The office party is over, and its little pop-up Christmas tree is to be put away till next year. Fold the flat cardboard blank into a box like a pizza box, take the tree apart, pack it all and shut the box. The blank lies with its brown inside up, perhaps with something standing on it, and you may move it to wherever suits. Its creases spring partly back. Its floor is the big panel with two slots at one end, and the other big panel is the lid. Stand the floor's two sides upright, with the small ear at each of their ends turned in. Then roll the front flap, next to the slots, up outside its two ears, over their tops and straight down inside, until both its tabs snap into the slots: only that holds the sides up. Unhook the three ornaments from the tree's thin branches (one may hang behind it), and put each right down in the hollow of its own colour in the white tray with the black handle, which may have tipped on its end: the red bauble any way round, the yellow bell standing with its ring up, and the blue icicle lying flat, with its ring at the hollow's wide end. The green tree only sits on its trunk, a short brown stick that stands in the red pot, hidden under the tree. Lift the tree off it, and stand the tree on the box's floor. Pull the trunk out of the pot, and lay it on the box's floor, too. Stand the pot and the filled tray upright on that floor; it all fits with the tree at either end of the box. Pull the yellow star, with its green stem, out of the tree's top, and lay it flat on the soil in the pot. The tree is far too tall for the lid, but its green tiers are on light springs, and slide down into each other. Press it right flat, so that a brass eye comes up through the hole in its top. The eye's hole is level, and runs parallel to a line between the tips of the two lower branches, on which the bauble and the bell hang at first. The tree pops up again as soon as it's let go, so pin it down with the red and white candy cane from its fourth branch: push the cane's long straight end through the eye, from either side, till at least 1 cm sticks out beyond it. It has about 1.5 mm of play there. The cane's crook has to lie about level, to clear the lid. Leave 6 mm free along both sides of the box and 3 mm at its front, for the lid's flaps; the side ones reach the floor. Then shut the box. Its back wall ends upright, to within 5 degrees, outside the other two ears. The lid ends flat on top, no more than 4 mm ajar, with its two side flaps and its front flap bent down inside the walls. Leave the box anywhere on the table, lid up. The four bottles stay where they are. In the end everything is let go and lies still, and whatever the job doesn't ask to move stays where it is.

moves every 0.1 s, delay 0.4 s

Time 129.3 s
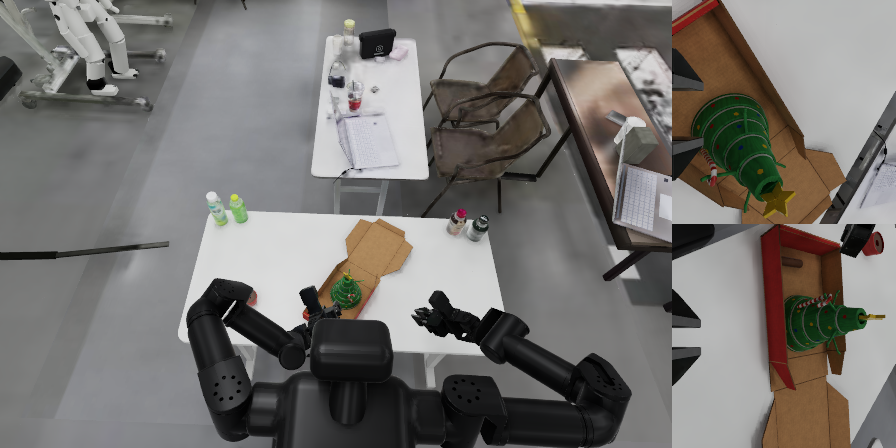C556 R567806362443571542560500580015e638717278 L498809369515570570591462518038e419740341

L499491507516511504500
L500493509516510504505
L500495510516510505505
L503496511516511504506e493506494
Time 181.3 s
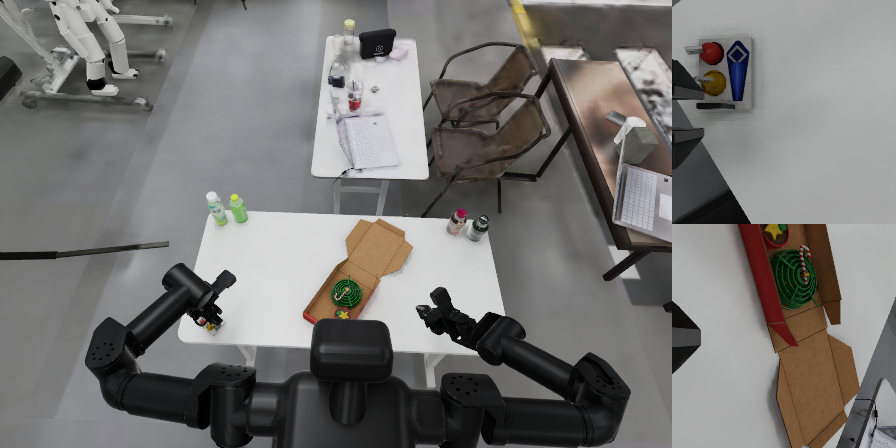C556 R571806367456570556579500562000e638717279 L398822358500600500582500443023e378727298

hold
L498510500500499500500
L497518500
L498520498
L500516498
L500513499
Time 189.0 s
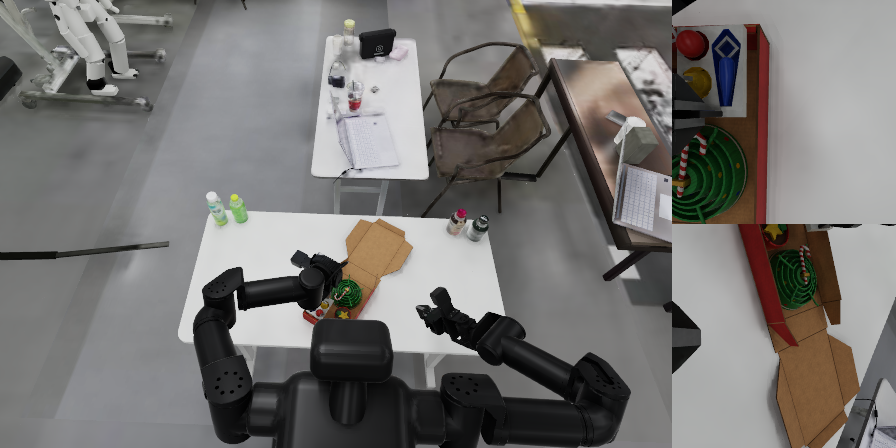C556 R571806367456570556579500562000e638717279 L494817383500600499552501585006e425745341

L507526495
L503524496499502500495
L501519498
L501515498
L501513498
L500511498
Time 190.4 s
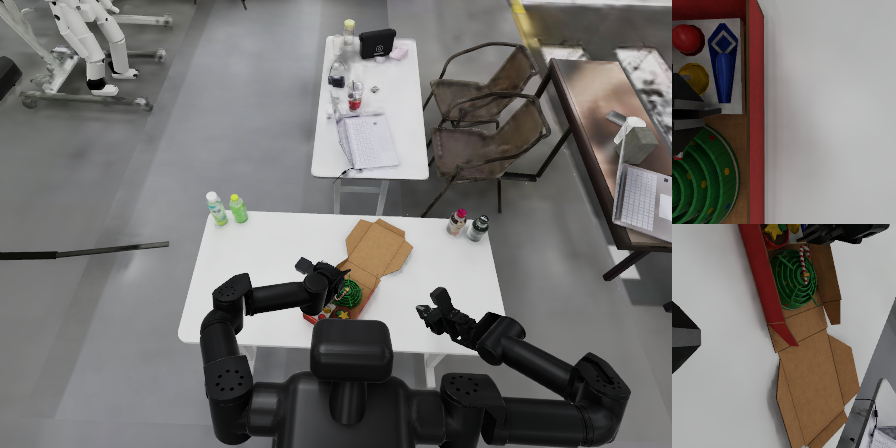C556 R571806367456570556579500562000e638717279 L496831384501600501554499584008e429750340

L500506493
L500502498
L500502497
L500502497
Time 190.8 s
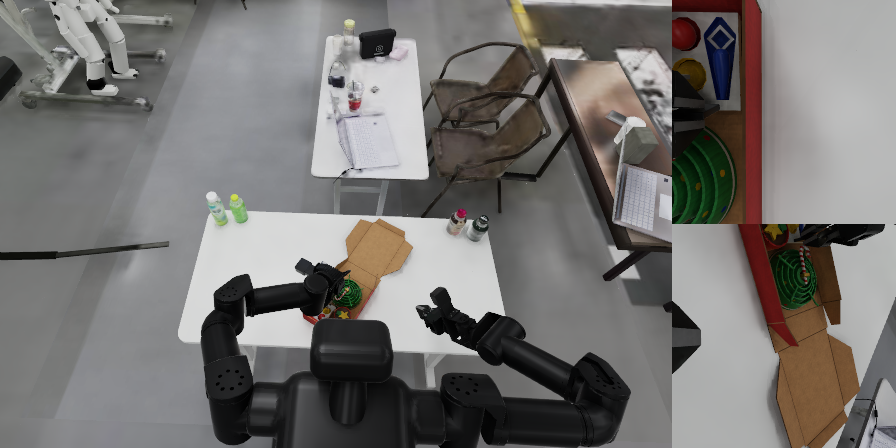C556 R571806367456570556579500562000e638717279 L496833383500600500554500584016e429751339

L500502498
L500502498
L500502498
L500502498
L500502498
L500502498
L500502498
L500502497
L500502497
L500499498
L500496498
L498496499497500496500
L495496503495499491500
L492497507495498490500
L493497507495498490500e487510488
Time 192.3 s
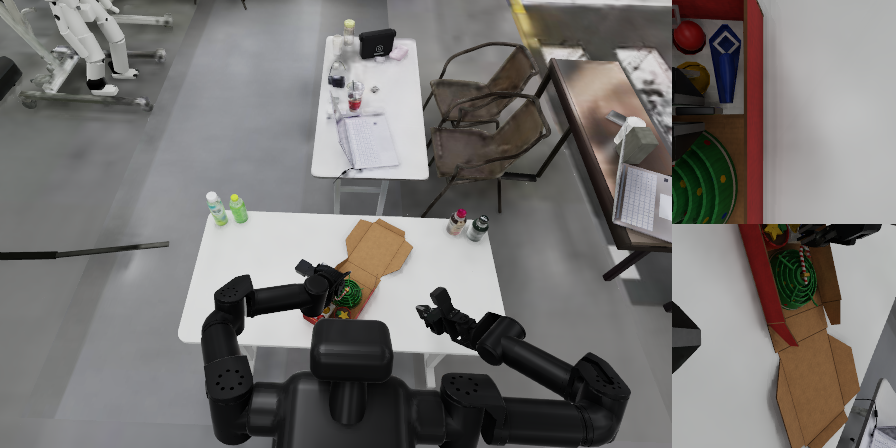C556 R571806367456570556579500562000e638717279 L497833382500600499554501584014e429751339

L494497506495499490500e490513486
L494499504494498489500
L495499503496498494486
L496499504500498499486
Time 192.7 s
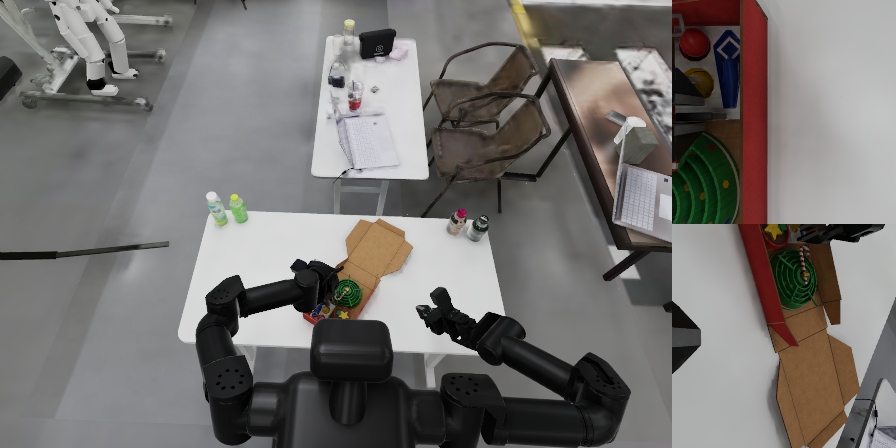C556 R571806367456570556579500562000e638717279 L496832383513599491554500584014e424752337

L499499502500500500494
L500498502500500500495
L499498502501500500495
L499499502
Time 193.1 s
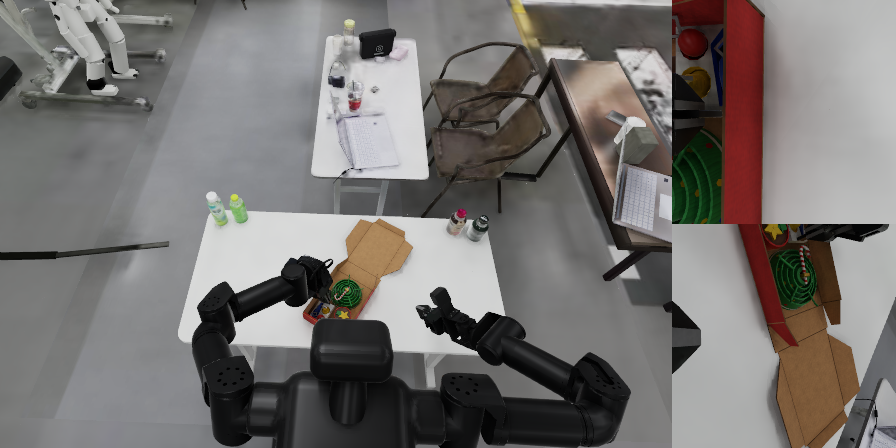C556 R571806367456570556579500562000e638717279 L494832383522596486553501585006e422754334

L499499502
hold
hold
hold
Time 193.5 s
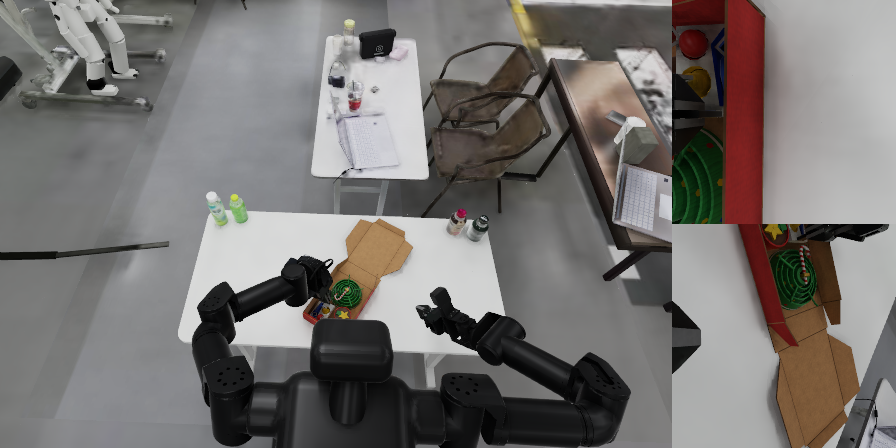C556 R571806367456570556579500562000e638717279 L494832383522596486553500585006e422754334

hold
hold
hold
L497498503
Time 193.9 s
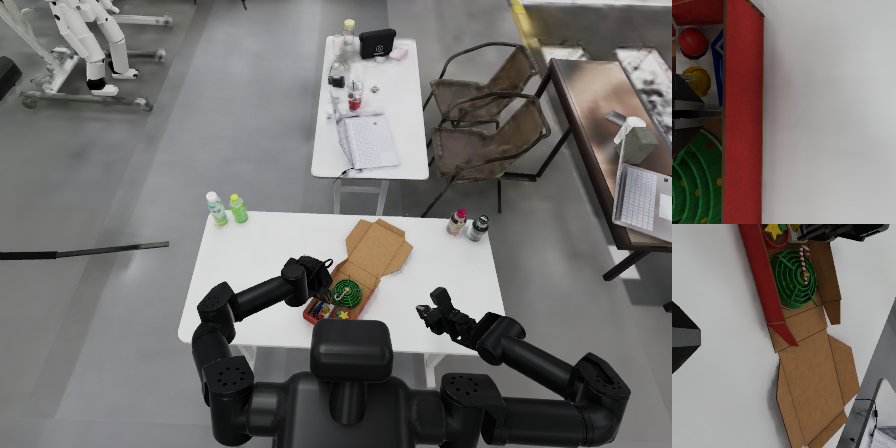C556 R571806367456570556579500562000e638717279 L494832383522597486553500585006e422754334

L495497505
L497499503501499503495
L501501499503499506495e507507498
L506501496504501508495e509508498
L507502494503501507495
L507503494503501507495
L506503495504500507495
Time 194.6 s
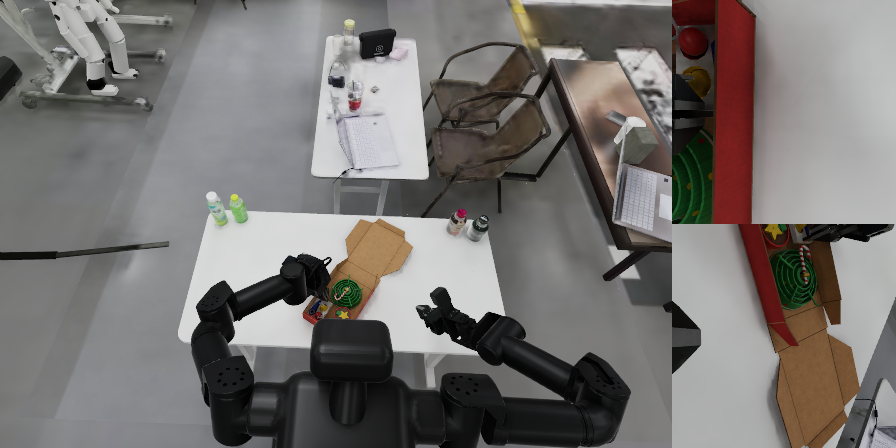C556 R571806367456570556579500562000e638717279 L492831386517598490552500585006e422754334

L506502496504500507495
L506502496504501508495e511493509
L505503497502501505495e507491509
L503502499
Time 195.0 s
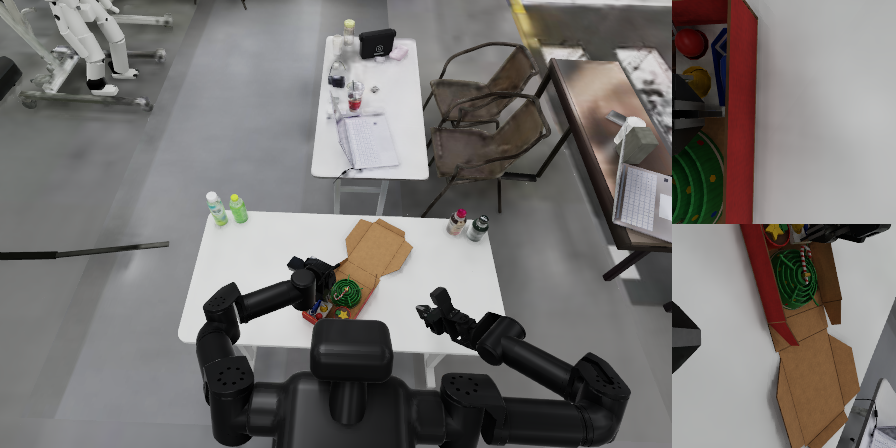C556 R571806367456570556579500562000e638717279 L493832384507600496552500585006e426755335

hold
hold
hold
hold
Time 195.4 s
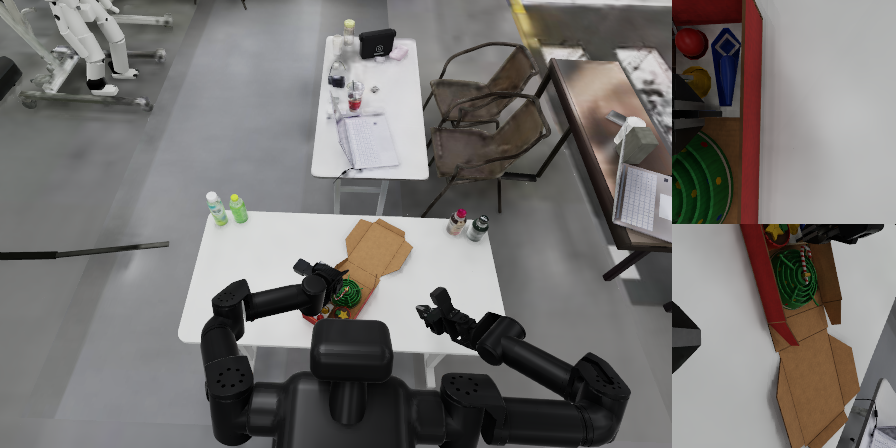C556 R571806367456570556579500562000e638717279 L495833384500600499553501585006e429754337

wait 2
L502500499500502500495
L503500499500503500495
L503501500
L501502500
L500502500500500500514
L500501500500500500508e499496503
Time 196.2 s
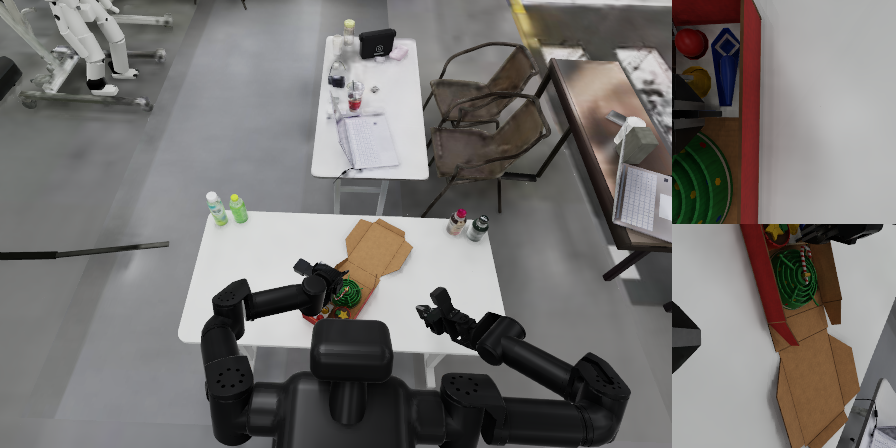C556 R571806367456570556579500562000e638717279 L495833383500600499554501584006e429754337

L500501499500501500505e499496503
hold
hold
hold
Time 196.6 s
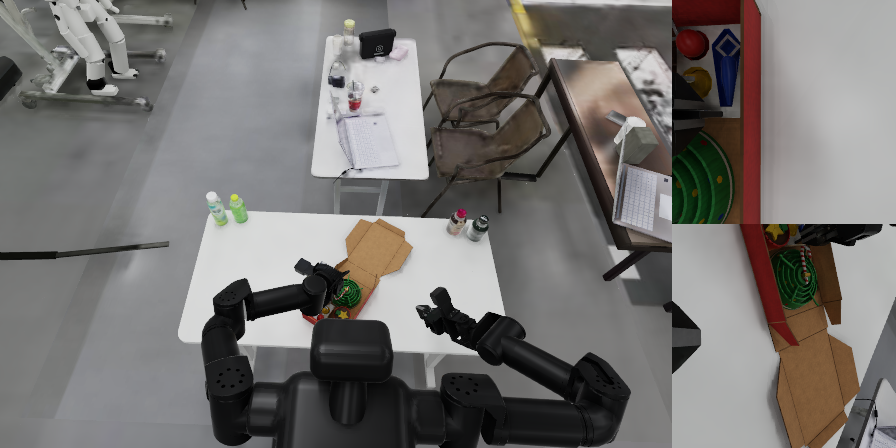C556 R571806367456570556579500562000e638717279 L495834383500600499554501584014e429754337

hold
hold
hold
hold
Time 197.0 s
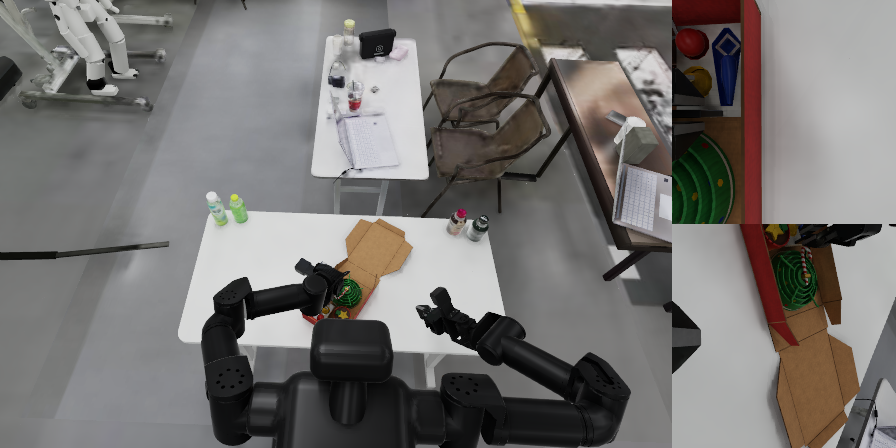C556 R571806367456570556579500562000e638717279 L496834383500600499555500584013e429753338

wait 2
R492503513497507499500 L500489501
R485507525495513498500 L500479500
R482502523498507500500 L501482502
R484503523498508499500 L502482507502503500500
R485507527496513498500 L501480510503507500500
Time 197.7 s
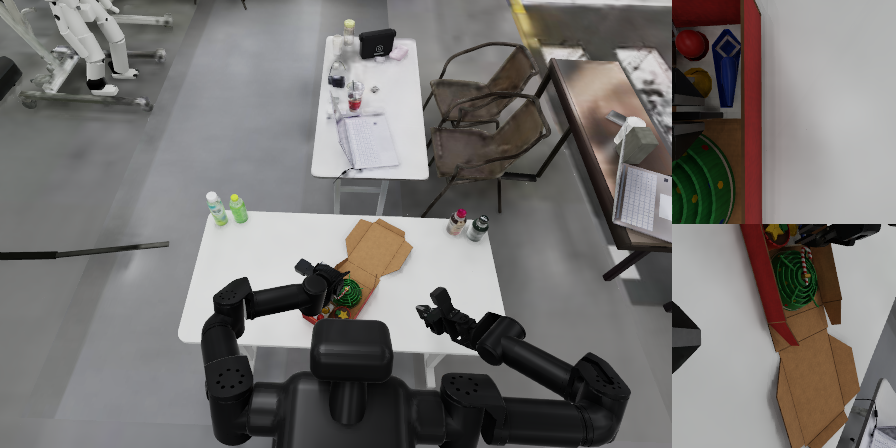C556 R571807368460572556582501557000e638719281 L495833383500600499555501583013e429752338

R483502522497508500500 L501483510503506500500
R485503523497508499500 L500490511505509501500e498485508
R485506528496512498500 L502493513506514502500e499483508
R483503522498508500500 L500494512505510502500
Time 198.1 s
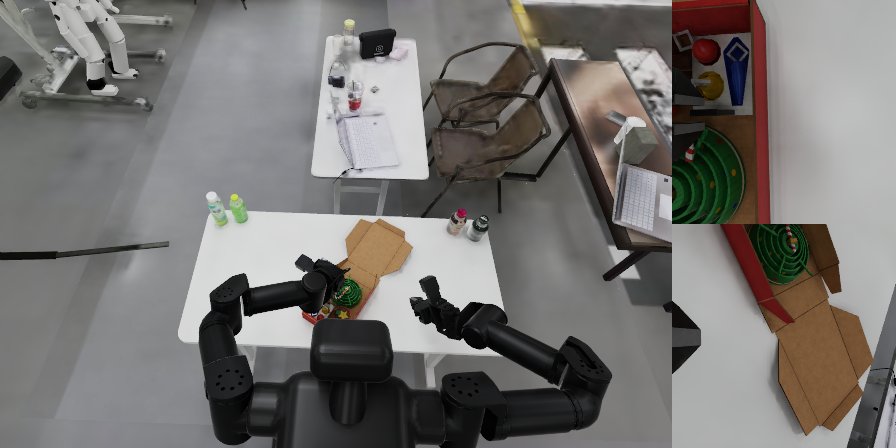C556 R564810378471576558590502543000e635725292 L496825385500600501559499580013e427749340

R485504522497509499500 L500496514505509501500
R485506527496513498500 L502497515506513501500
R483502523498508499500 L500497513505510501500
R485504523497509500500 L500498514505510502500
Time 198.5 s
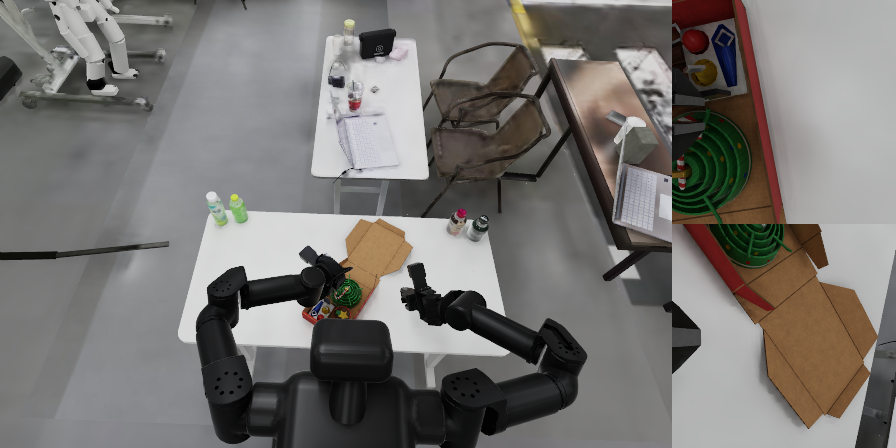C556 R559812387479579557595503531000e629732304 L497822389500600508570495571013e426744342

R484507527495513499500 L501499516506513502500
R484503522497509499500e476517519 L502499513504510501500
R484503523498509499500e474516518 L503498513504510501500
R484508526496513499500 L504498516506513501500
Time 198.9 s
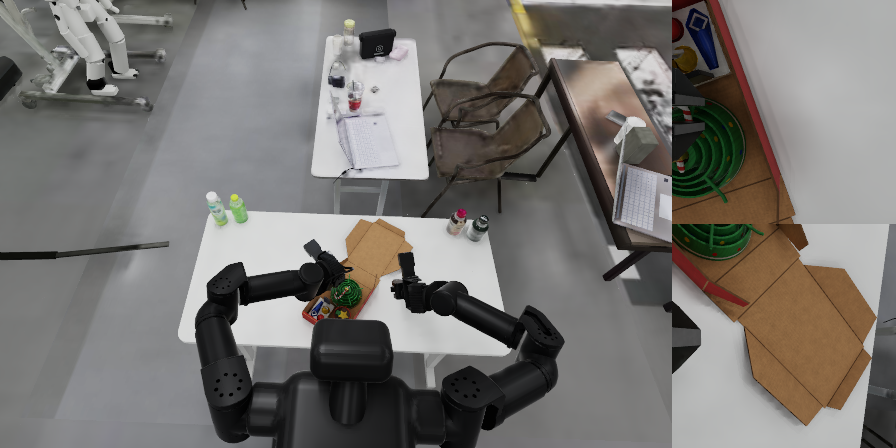C556 R555814396490583555599502515000e621738314 L498821394501599515581491558013e427741343

R484506519497509500500 L502498512505510501500
R493500510499503500500 L502499513505511502495
R500500503 L504499517507515502495
L504498520508516502500
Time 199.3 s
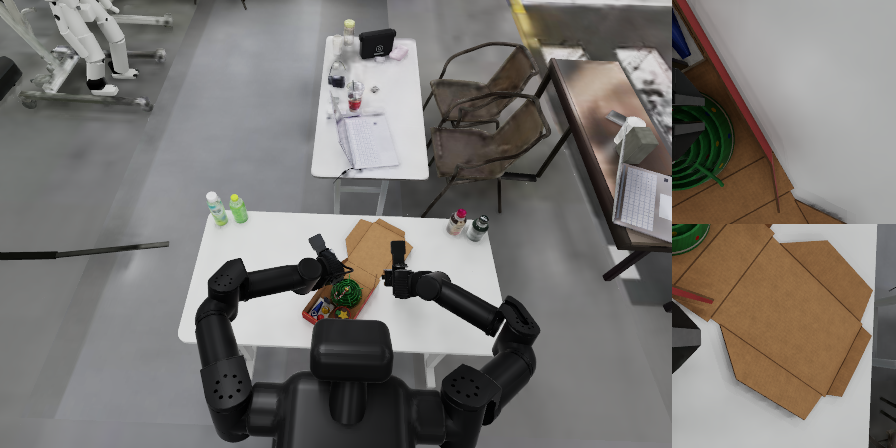C556 R549817406501586551600500499000e612743322 L499820400503598522590488541013e427738345

L503498520507517502500
L503498520507517502500
L503497521508516502500
L504498520507516502500
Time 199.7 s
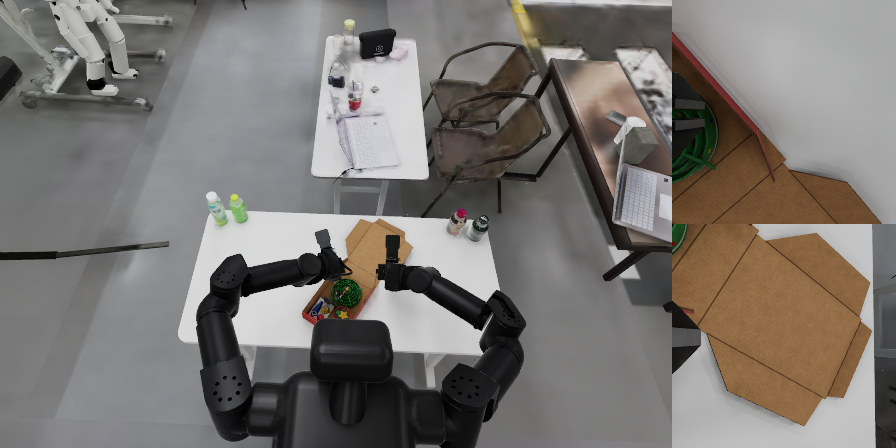C556 R547817408502587550600500496000e607745325 L501820406506595530597487522007e429735346

L504498520507517502500
L503497520508517502500
L503497520508516502500
L504498520507516502500
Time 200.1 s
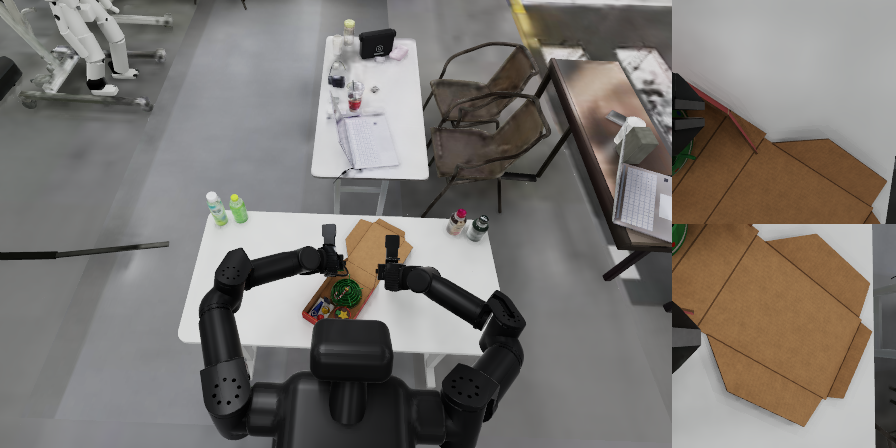C556 R547817408502587550600500496000e607745325 L502820413513592537599487495007e432732348

L504498520507517502500
L503498518507515502500
L502498515506512502500
L503499511505510501500
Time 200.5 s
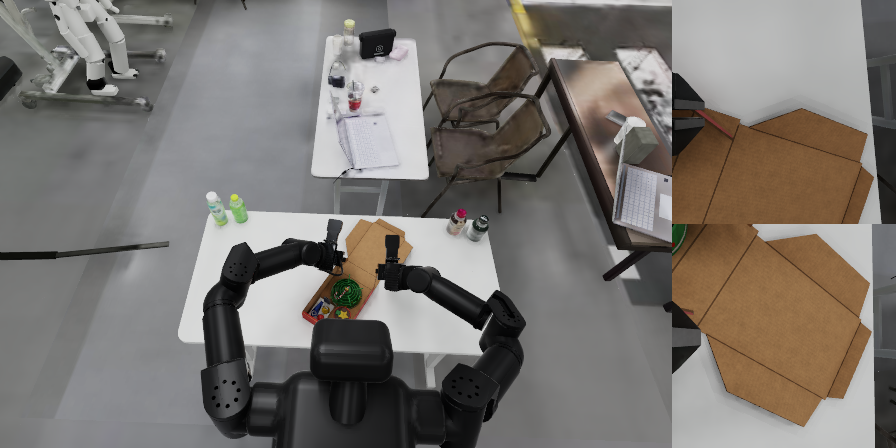C556 R547817408502587550600500496000e607745325 L504819421522588542595491470007e436729350

L502499507503506501500
L502499506502505501493
L503499507503506501493
L502499508503506501500e503505500
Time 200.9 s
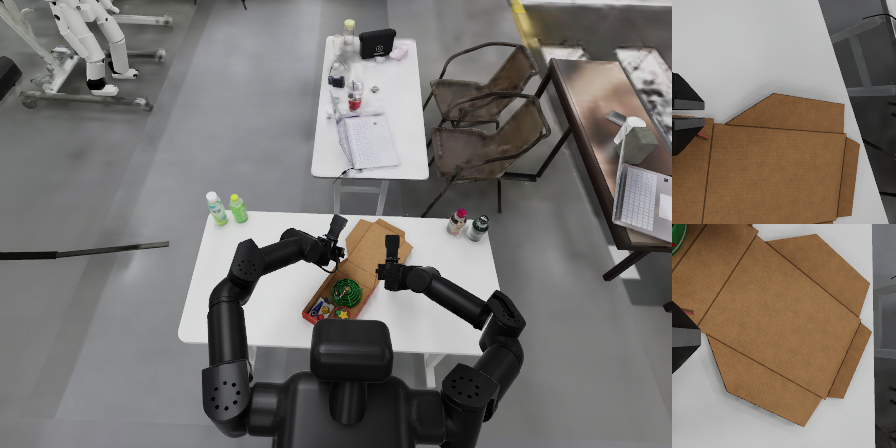C556 R547817408502587550600500496000e607745325 L505819427529585545587495451007e440727351

L503499508503506501500e503505499
L504500506502506499500
L504501503502504500500
L501501502
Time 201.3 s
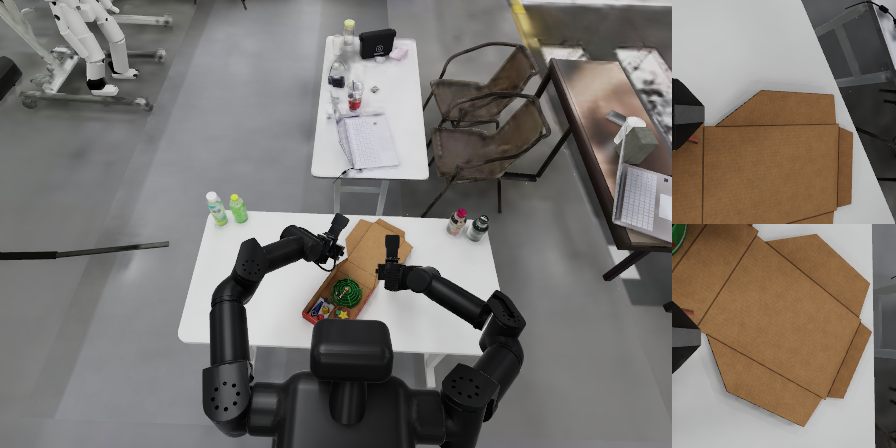C556 R547817408502587550600500496000e607745325 L505818430531583545583499444000e441726351

L502501500
hold
hold
R499514500 L500516500
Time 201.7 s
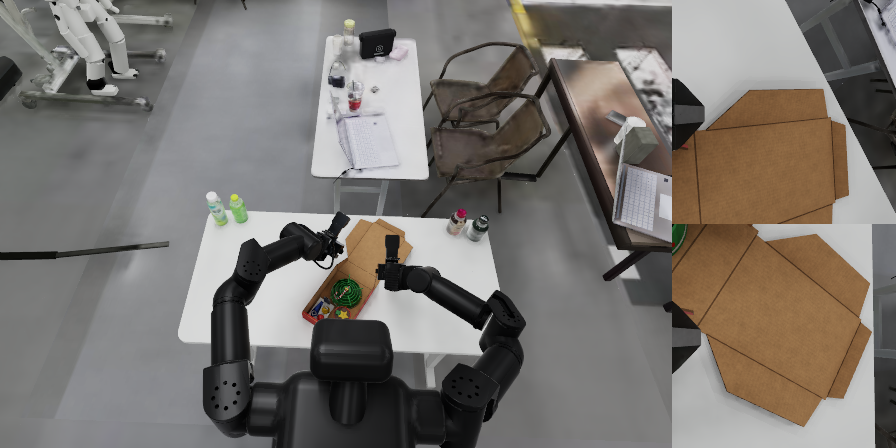C556 R547817408502587550600500496000e607745325 L506818432534582546580500440000e442728351

R499529499 L500530500
R499539496 L499540496
R500538495 L499537496
R500525496 L499525497
R495511499 L505511495
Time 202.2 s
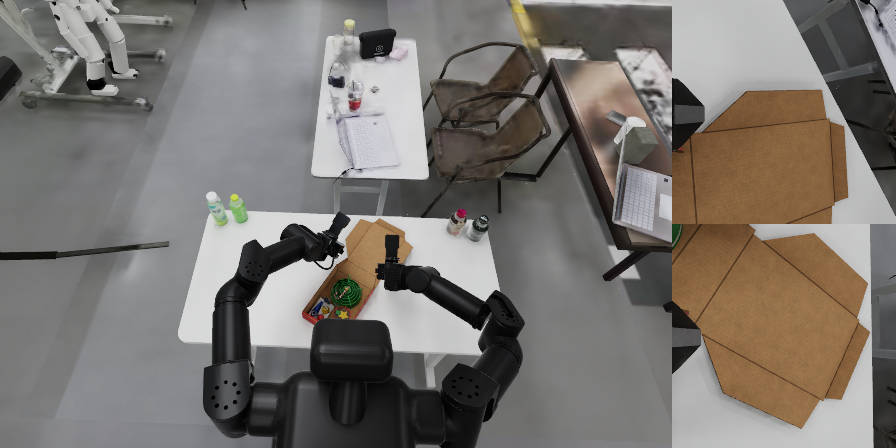C556 R547821409502586551600500496000e606746326 L506823432534582546580501440000e444731350

R490503504 L510502494
R486501504 L512500490
R486500503 L511500488e492505498
R491500501 L505500493e493506498
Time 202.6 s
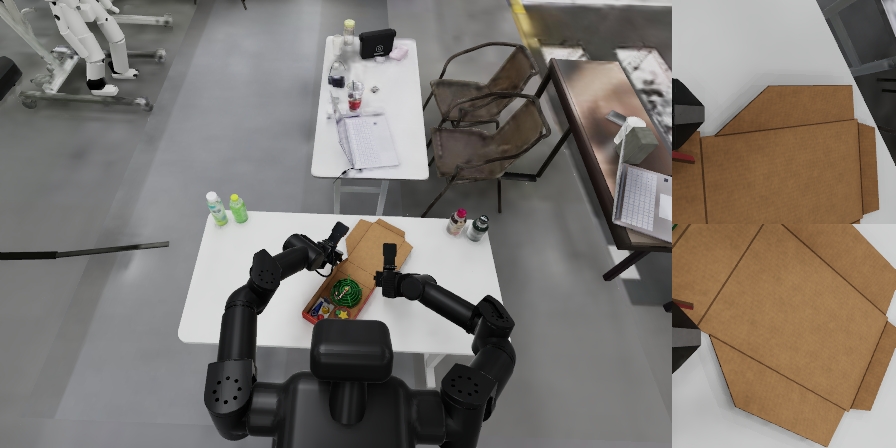C556 R546831408502587550600500496000e602750326 L506833431533582546580501440000e449737349

R493500499 L503500493
R493501498 L502500491
R491501497 L502501490
R494502497 L501500495
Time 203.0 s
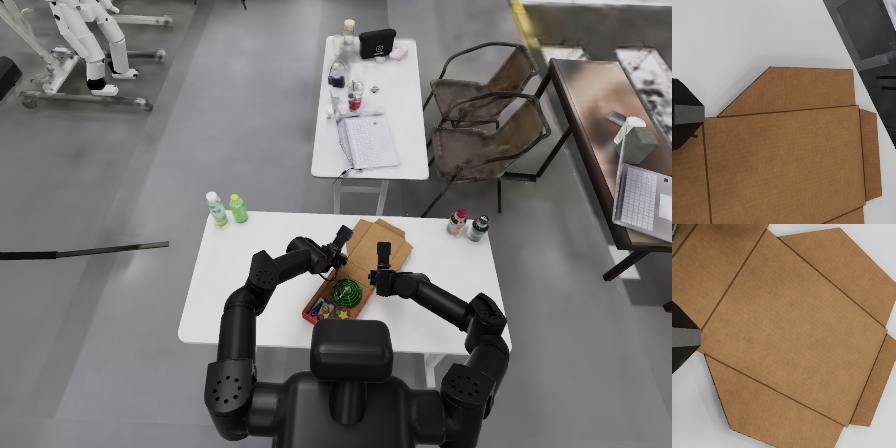C556 R541831410502587550600500496000e599751327 L510833428534582546580501440000e447738348

R496502495 L500500495
R495502494 L499500493
R493502493 L498500492
R493502493e497507496 L498500493
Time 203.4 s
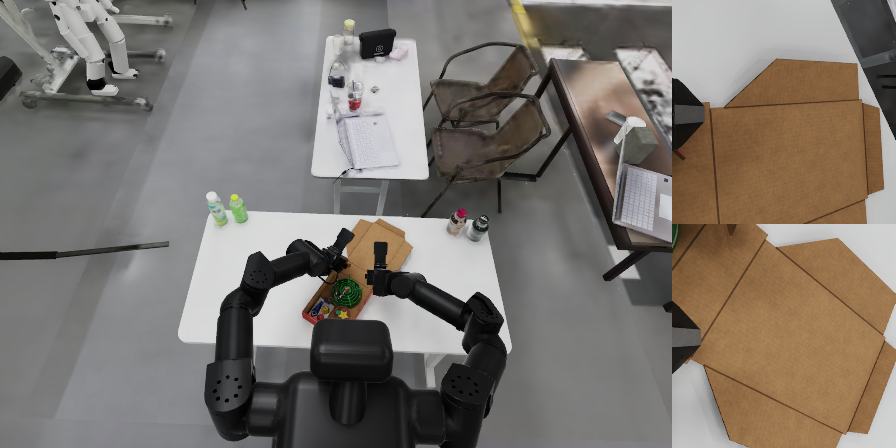C556 R539831410502586550600500496000e597752328 L510833425534582546580501440000e444738348

R495503495e498506496 L499500496
R497503496
R499502498
R499501498
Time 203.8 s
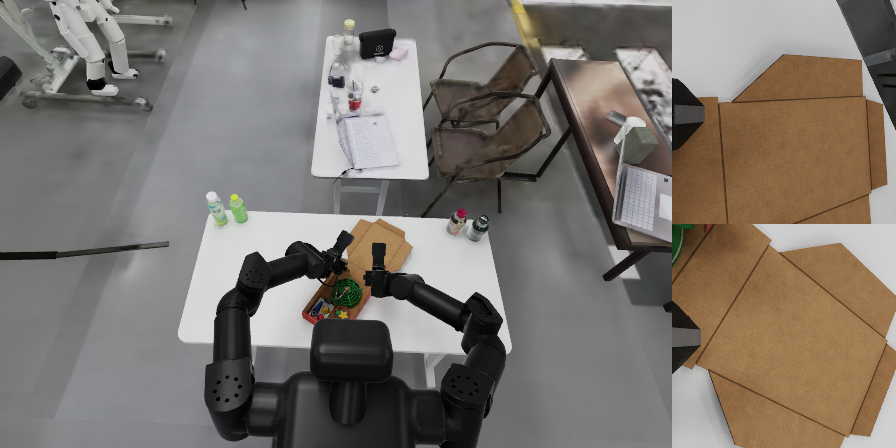C556 R537831408503586550600500496000e597752328 L510833422534582546580501440000e442738348

R499501498
R499501498
hold
hold
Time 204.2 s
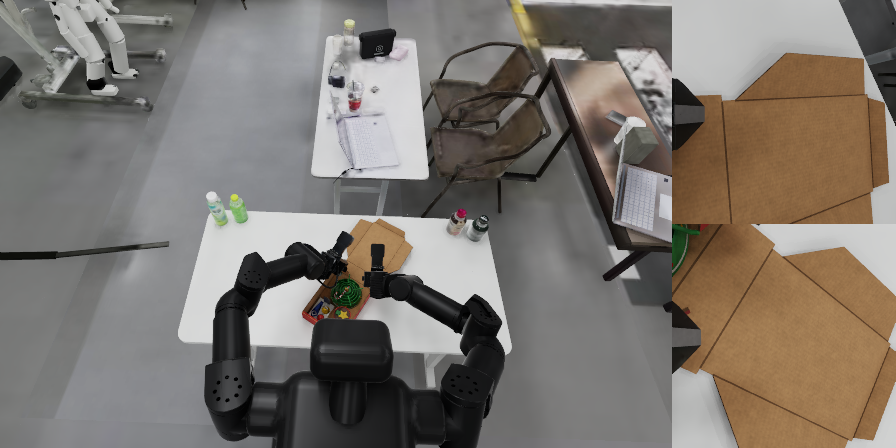C556 R536831408502586550600500496000e597753327 L510833422534582546580501440000e441738348

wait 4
R502489502 L500490502
R504477504 L501480504
R511472509501503505514 L495471498498500501514
R516476511502506510506 L489468489496500502506
R515486508501506507500 L490477492497500502500
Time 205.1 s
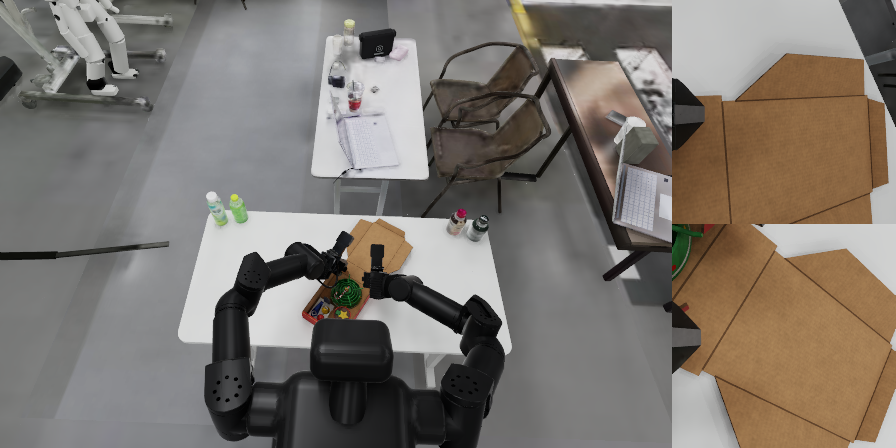C556 R536831407502587549600500496000e598753327 L510833421534583545580500440000e440737348

R512494504500506507500 L489487487497499503500
R512496505500506510500 L484495475495499504505
R517498506501507511505 L481497473494499504506
R517498506501508511507 L481496474494499504507
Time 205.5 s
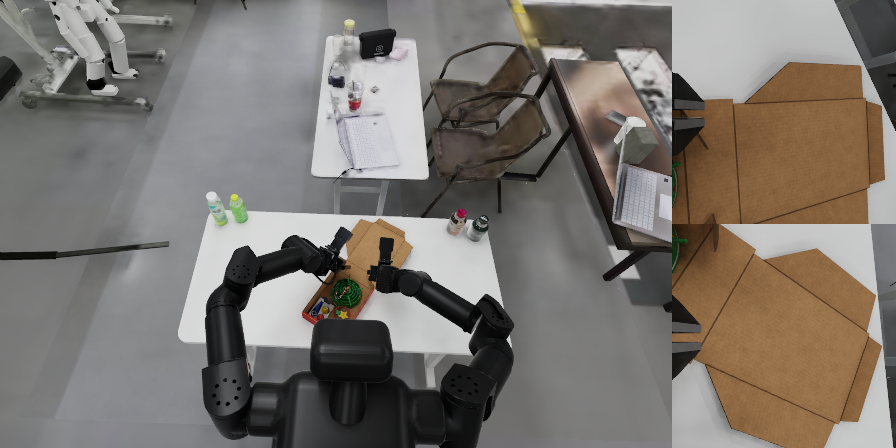C556 R541822410497586551599509490004e603750325 L506823419531585542580500440004e434731349

R516500504500508511507 L481496472493499504505
R516500505500507510500 L481496473494499504500e481499493
R517501505500507511505 L481496474494499504505e482500492
R518501506500508511500 L482498470493498504500
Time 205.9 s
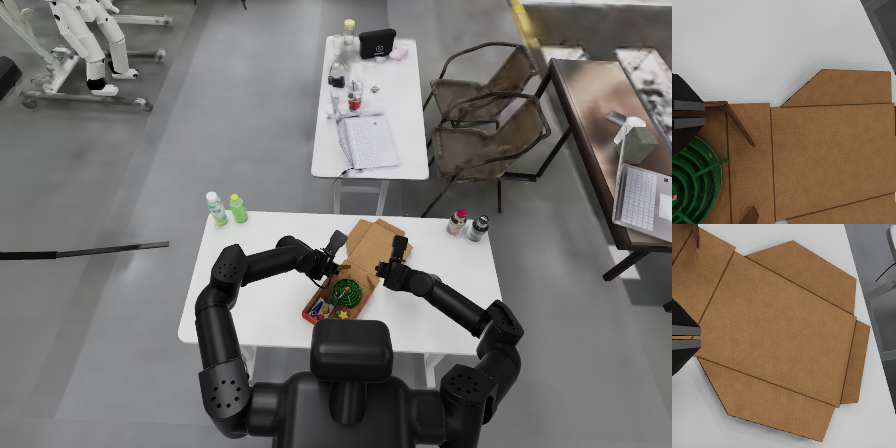C556 R546821412489584552595524482006e608750321 L499822408525590535582500442008e427728348

R519501506500508510500 L482499471494498504500
R517501506501508511500 L482500472494499504505
R518501506501508511500e506506487 L480502472493499504500
R518502504500508510500 L481503474493499504500
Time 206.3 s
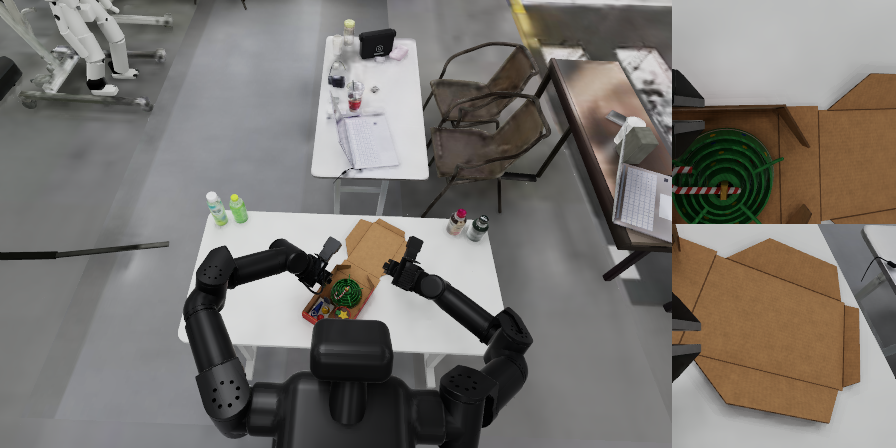C556 R552820413480582554588539472013e612751316 L490821396517595526583500444014e420727345

R519502505500509512507 L488517485495499503500
R521502507500510514507 L495530494497500503500
R518502505500507509505 L499527496
R519503505500507510505 L503522498
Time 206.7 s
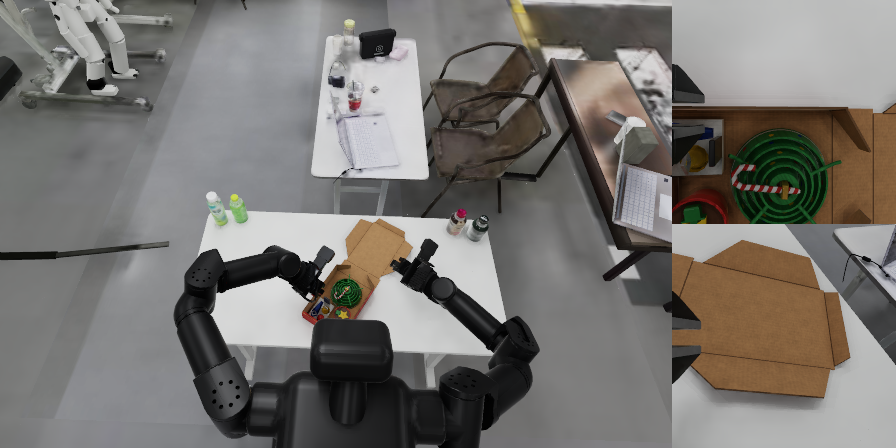C556 R557820415474577558577553465013e614752312 L482822384511598517584500446018e416727343

R520502507500510514500 L503521503
R518504505500507508500 L503515500
R513506504500506508500 L502506499499500500482
R512506505500507510500 L502501500500500500482
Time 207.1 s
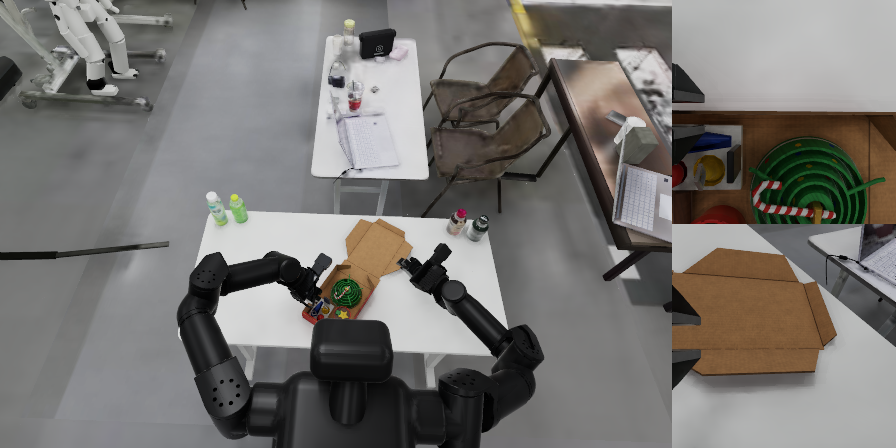C556 R563820418466571562562566458021e616753308 L481831384509598515584501446018e417730343

R514508504500507509500 L501500500500500500490
R507505502500504505500
R503506500500503504507
R500507501501503506507
